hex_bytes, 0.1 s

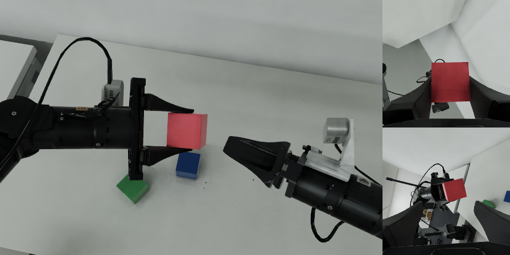R 70 400 139, -85 20 48, 33 92 20, 88. L -14 429 187, 95 29 11, 5 -47 88, 48. Camera 750, 0 91 41, 100 0 0

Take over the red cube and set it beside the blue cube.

8008008008008008000167C68028117D97C4744F03
